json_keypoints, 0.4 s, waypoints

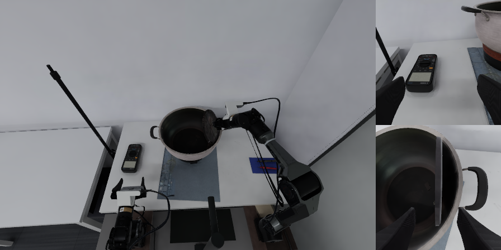R 402 -119 277, 56 28 -78, 22 -96 -19, 50. L 181 308 157, 98 5 -21, 4 -100 -7, 88. Camera -122 44 891, 65 0 -76, -3 -100 -2
{"right": {"points": [334.3, -153.3, 370.4, 394.2, -85.7, 283.9, 409.8, -153.1, 270.7]}, "left": {"points": [63.4, 301.9, 182.0, 182.7, 254.1, 153.1, 178.5, 362.2, 160.6]}}

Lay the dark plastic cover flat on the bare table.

{"right": {"points": [366.5, -137.9, 327.6, 427.0, -71.2, 240.9, 442.3, -137.9, 228.2]}, "left": {"points": [63.4, 301.9, 182.0, 182.7, 254.1, 153.1, 178.5, 362.1, 160.6]}}
